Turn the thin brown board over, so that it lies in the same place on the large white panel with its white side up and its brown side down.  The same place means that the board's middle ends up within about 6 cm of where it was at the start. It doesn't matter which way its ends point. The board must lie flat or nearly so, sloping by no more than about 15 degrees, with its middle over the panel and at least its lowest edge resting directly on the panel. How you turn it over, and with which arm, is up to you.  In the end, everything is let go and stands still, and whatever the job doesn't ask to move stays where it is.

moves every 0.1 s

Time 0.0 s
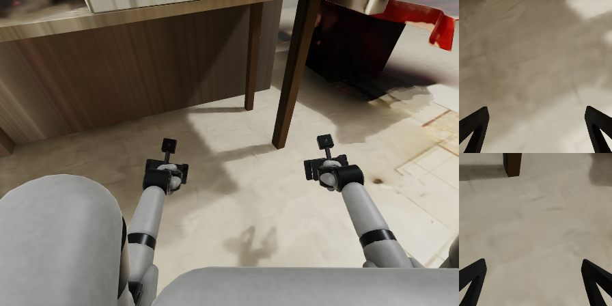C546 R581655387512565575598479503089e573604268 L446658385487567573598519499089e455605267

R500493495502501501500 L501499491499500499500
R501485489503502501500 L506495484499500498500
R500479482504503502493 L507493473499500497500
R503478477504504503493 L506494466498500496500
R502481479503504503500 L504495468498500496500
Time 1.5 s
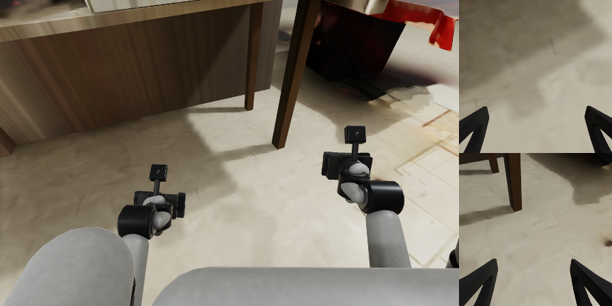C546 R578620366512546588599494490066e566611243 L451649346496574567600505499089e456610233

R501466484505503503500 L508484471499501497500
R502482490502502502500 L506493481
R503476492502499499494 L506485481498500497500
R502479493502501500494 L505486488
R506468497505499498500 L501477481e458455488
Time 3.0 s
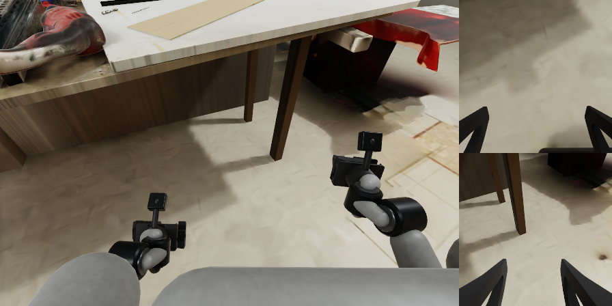C546 R574614358513536592599500486048e576607232 L450658329500577563600502498089e445604219

R501463502503499500500 L504474496501500499500e513473493
R500469499501500500500 L505480497
R500481496498501499500 L505486499
R501477498499501499493 L504484500
R500483497499500499493 L504485501
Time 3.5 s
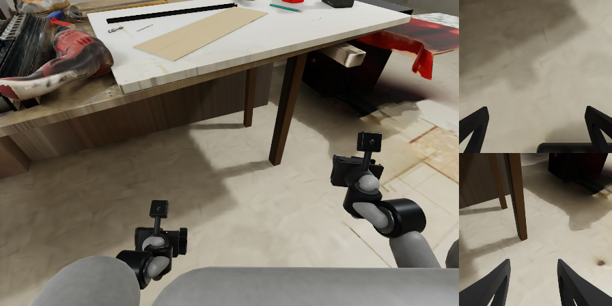C545 R579610361509535593599501490041e586603235 L457660327498577563600501501089e458601217

R501474500501500499500 L504481501
R501480498500500499500 L504488500e509482500
R500474500501500500500 L504483500e510478499
R500481498500500500500 L504487500
R500488499 L504489501
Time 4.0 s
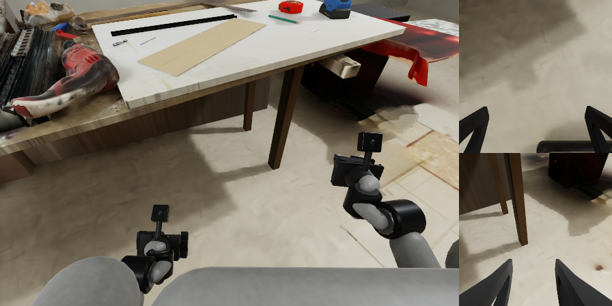C546 R576612361510534594599501489039e583605235 L455667328499577563600501501089e456604218

R500482500500500499495 L504487501
R500484499500500499495 L504489501
R500474500501500499500 L504484501
R500480498 L504486501
R500474499501500499500 L504482502
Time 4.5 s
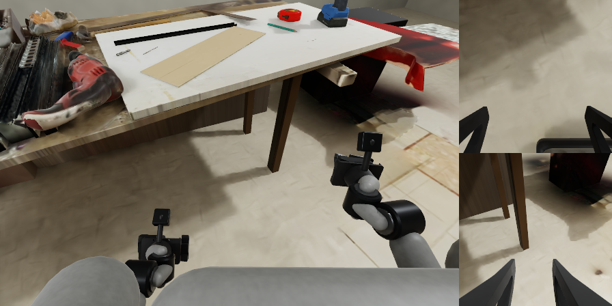C547 R574616355510532594599501489034e581610229 L453676322499578563600501500089e454609213

R500481498499500499500 L504486502
R501487499 L504488503
R501480500501500499494 L504485502
R500483499500500499494 L504488503
R500475500501500499500 L504483502e508479502
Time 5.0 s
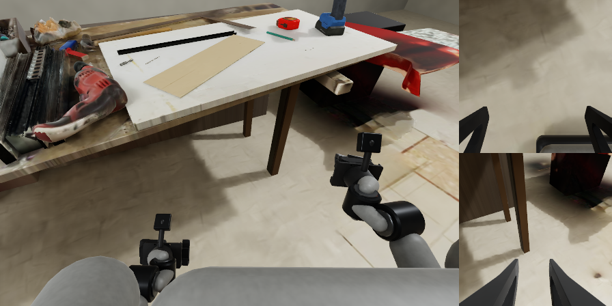C546 R570613356512531594599501487028e574606229 L449677324501578563600501498089e447606217

R500481498500500499500 L504485503e508482503
R501474500501500499500 L504480504
R500481498499500499500 L503487502
R500487499 L504488504
R500480501501499500494 L503484505
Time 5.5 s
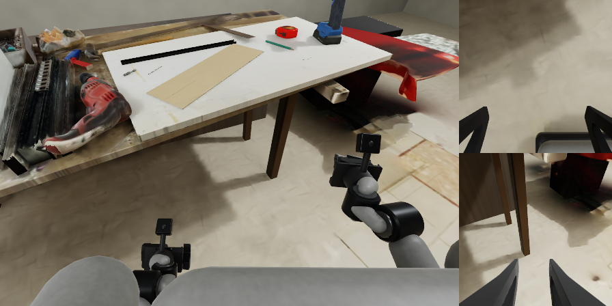C546 R579613355509531595600501490027e587606228 L459681319499578562600501500089e461606213

R500483499501500500494 L504486505
R500474500501500499500 L504481505
R501481498 L504485505
R500474500501500499500 L504481505
R500481498 L504484505
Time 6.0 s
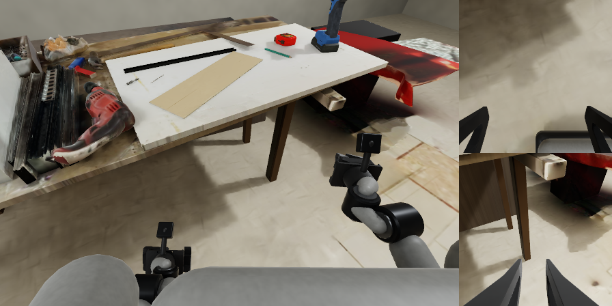C546 R574609355509529595600501490022e582603228 L454682319499578562600501500089e457604214

R500487499 L504487505
R501482500500500499494 L504484505
R500484499499500499494 L504488505
R500474500501500499500 L505482505
R500479499500500500500 L504484506
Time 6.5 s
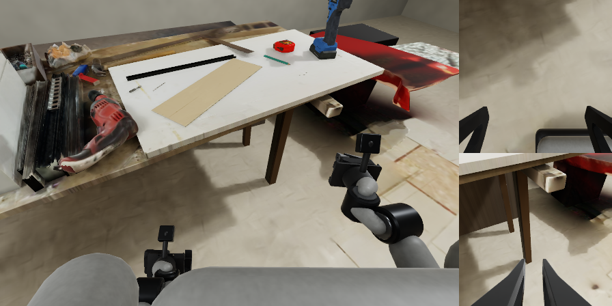C545 R575609359508528596600501492016e586603232 L457687321499578562600501501089e461605218

R501473500501500499500 L504479506
R501481498500500499500 L504485505
R501487498 L505487505
R501482499500500499494 L505485505
R501484499500501499494 L505487505
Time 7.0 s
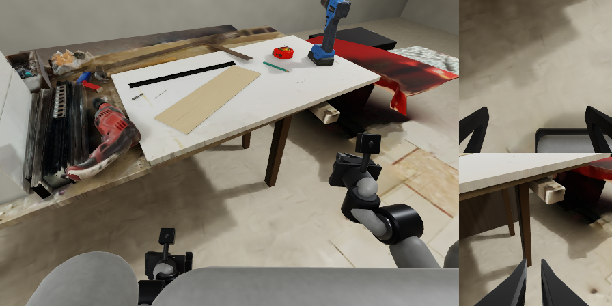C546 R575608355508527596600500492011e586602227 L456689318499578562600501500089e460605216

R501477499 L505484505
R500474499 L504481506
R501473499500500499500 L504480506
R501481499 L505483506
R500484499 L505486507
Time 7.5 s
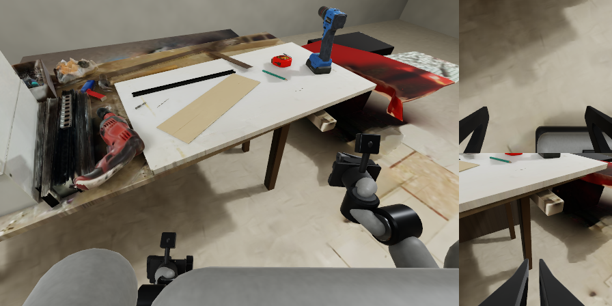C546 R573612357507526596600500493009e586606229 L456699317498578562600501501089e461610218

R501486499 L505490506
R501486499 L505490506
R501489499501500500500 L505489507
R501490499 L505490508
R501492499 L505492507
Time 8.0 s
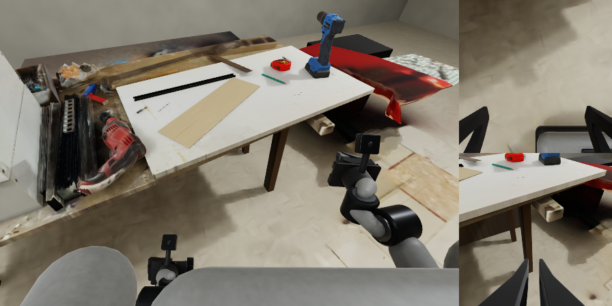C546 R575610356508525597600500492009e586603228 L457699318499578562600501500089e461608221

R501491499 L505492507
R502491499 L505492507
R502494499 L504492507
R502497499 L505493507
R501499499 L505494507
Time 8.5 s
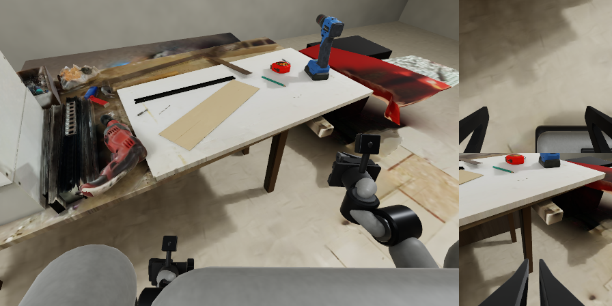C546 R573611359507525597600500493009e585604231 L455702320499578562600501501089e461609224

L505495507
L504495507
L503496505
L501497503
L501497502
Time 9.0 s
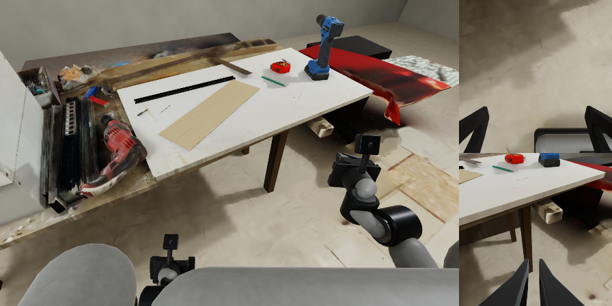C546 R573611359507525596600500493009e585604231 L456701322499577563600501500089e461609224

L501498501
hold
hold
L500498501
L500498501
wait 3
B502500505
B504499511
B506499515
R500498500 B508498518
B509498519
B509497518
